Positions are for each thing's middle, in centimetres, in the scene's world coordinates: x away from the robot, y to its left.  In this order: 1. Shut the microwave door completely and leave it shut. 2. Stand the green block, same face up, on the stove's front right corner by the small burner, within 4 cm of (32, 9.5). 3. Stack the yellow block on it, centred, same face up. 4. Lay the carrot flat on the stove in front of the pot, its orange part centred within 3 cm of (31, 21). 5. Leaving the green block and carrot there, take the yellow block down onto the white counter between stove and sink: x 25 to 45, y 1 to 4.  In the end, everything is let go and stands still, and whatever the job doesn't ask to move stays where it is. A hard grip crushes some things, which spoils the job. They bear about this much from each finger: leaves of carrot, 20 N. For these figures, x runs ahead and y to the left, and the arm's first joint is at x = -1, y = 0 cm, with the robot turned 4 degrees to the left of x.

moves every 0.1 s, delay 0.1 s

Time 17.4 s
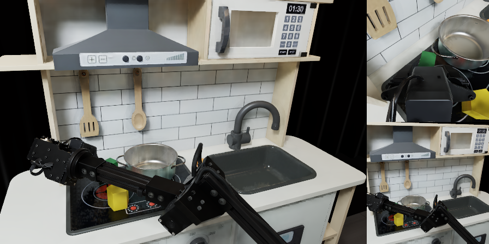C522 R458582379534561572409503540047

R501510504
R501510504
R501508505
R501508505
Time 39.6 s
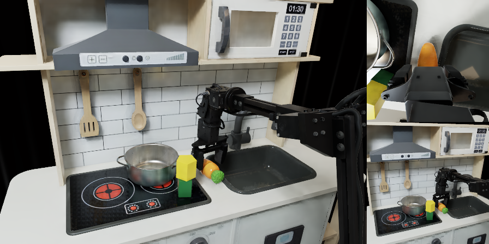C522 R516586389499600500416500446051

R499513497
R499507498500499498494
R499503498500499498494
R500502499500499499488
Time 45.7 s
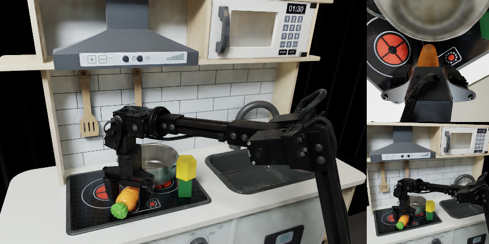C522 R475587358500600501403499524050

R500504500
hold
hold
hold
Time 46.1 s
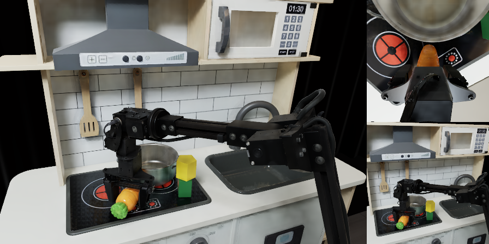C522 R475588358500600500403500524050

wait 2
R500488500
R500477500
R504469503500492501500
R509467505500485501500
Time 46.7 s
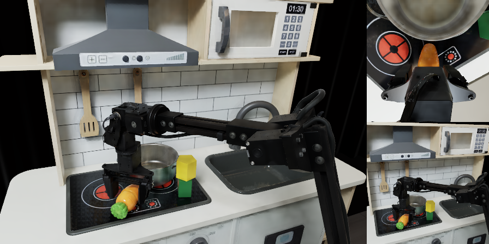C522 R474584358501600500402501522050

R515468508500483501500
R521467513501484502500
R527471516501485502500
R530475517501484502500
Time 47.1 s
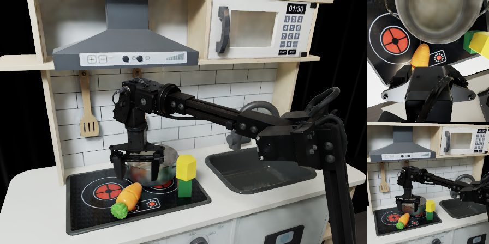C522 R480574361501600499400501496050

R531481516501486502500
R529486514501489501500
R520491509500494501500
R517496507500495500500
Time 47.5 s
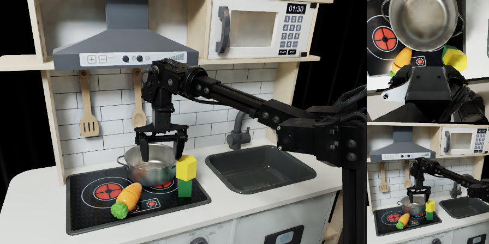C522 R491567367499600501403499476050

R517499505500493500500
R516498506500494500500
R514498506500495500500
R512500504500496500500
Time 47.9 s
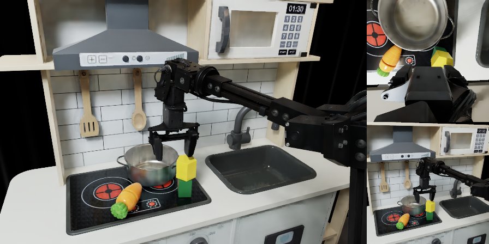C522 R496568369500600500406500466050

R510500503500497501500
R509499504501497501500
R508499504501497501500
R508500503500497501500
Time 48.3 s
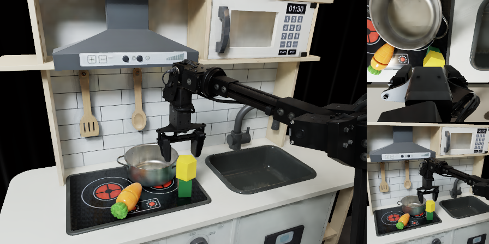C522 R499569369501600499407500462050

R507500503
R504498502
R502497501
R501497500
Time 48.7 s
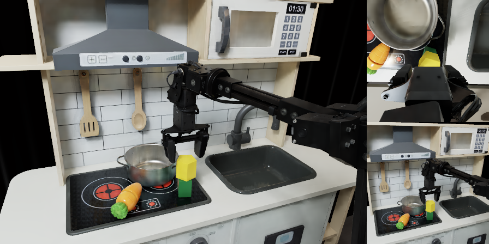C522 R501569370501600499408500461050

R501497500
R501497500
R502498501
hold
hold
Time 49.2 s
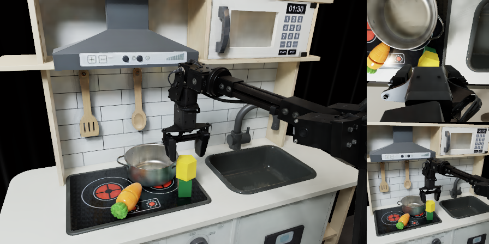C522 R501569370500600499408500460050

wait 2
R499507499500499499500
R498513499
R499518499501498499500
R498518498
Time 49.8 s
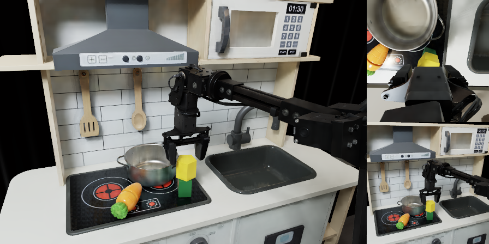C522 R501573370500600499408499460050

R499515498
R499512499501499498500
R500507500500499498460
R499505499500500499460
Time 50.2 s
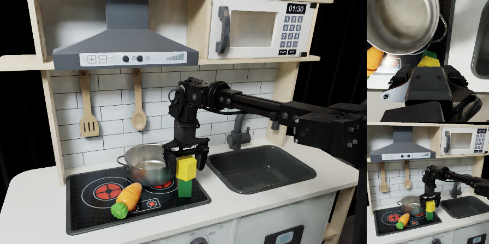C522 R501577370500600499408500460044

R499503499500500499463
R499503499500499499463
R499503499500499499463
R499502500
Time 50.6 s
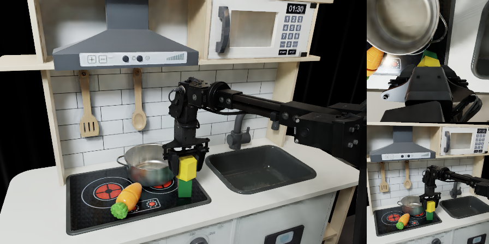C522 R501577370500600500408499460038

R500496500
R500490499
R500485499
R499482499
R499488500
R499496500
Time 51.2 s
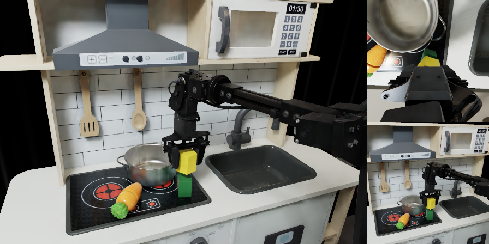C522 R501572371499600500408499460038

hold
hold
hold
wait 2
R511501500501501499490
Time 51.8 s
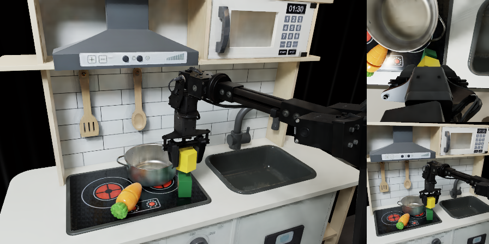C522 R501572370500600500408499460038

R523503501
R533507503
R537510506501503500490
R534515506500504500490
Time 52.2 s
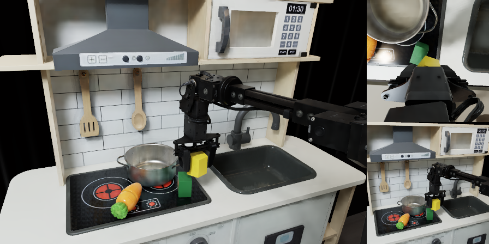C522 R510575369501600498409500458038

R527517505501504500490
R517512503
R513510502
R511512502
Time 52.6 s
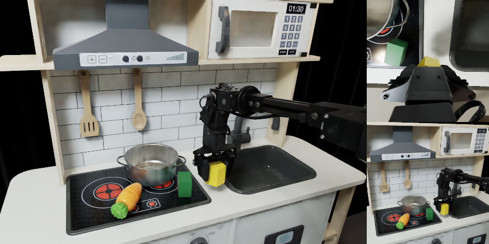C522 R517580370501600498408500460038

R511512502
R508510503500501499490
R507510502
R506509502
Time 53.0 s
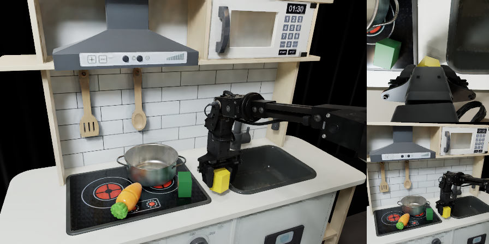C522 R519584370500600498408500460038

R506508502
R505507503
R504509502
R504507502
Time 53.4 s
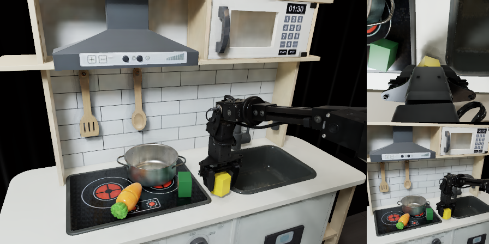C522 R520586370500600499408500460038

R504505501500501499514
R504505501500502500514
R504504502501501500512
R504503502
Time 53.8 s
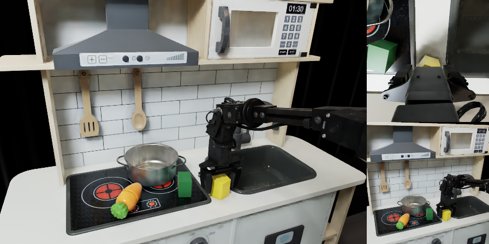C522 R520587370500600499408500461050

R504502502
R503502502
R503502502
R502501501
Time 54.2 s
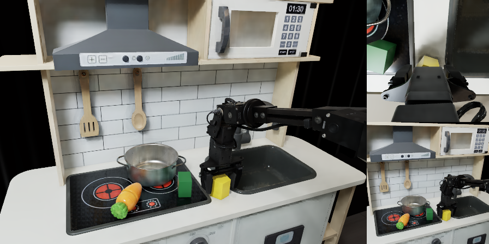C522 R520587371500600500408500461051

R502501500
hold
hold
hold
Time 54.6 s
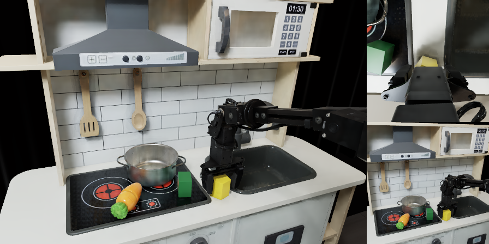C522 R521587371500600500408500462051

hold
R500490500
R500478501
R502466492
R505458482
R510454477
R515455476503500501500
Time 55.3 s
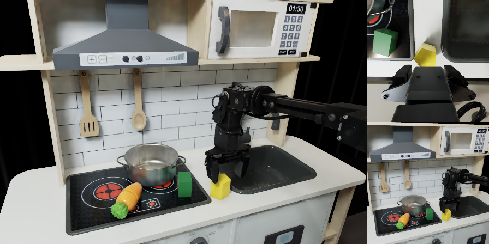C522 R523574365501600497408500461051

R514465481503500501500
R513474487503500501500
R507486493
R503493498
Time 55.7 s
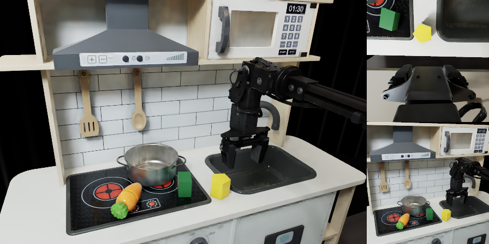C522 R528564360500600500408500461051

R501497499
R501497499
R501497499
R501497499
R500497499
